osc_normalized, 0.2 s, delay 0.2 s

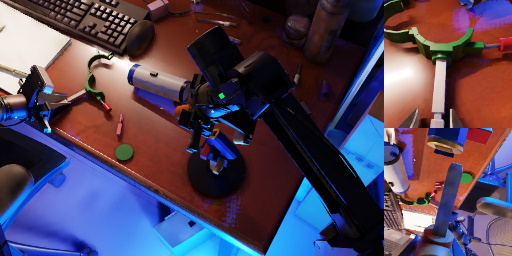R 391 32 228, 28 43 -86, -95 28 -17, 27. L 550 353 13, 47 -73 -50, -84 -54 0, 27. Camera 2 -4 879, 48 4 -88, 2 -100 -3

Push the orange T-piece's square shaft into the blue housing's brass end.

[0.025, -0.014, -0.016, 0.000, 0.000, 0.000, 1.00, -0.004, 0.000, -0.005, 0.000, -0.003, 0.007, 0.37]
